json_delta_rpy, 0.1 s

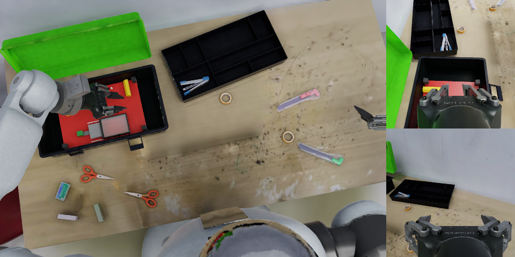R 304 -453 255, 76 33 -57, 39 -92 -1, 102. L 450 170 138, 4 -56 -83, -100 -6 -1, 29. Camera 95 49 1343, 20 -4 -98, -21 -98 0

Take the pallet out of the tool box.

{"left": {"position": {"x": 1.8, "y": 21.1, "z": -1.7}, "rotation": {"roll": 0.7, "pitch": 0.2, "yaw": -1.2}, "grip": 0.29}}
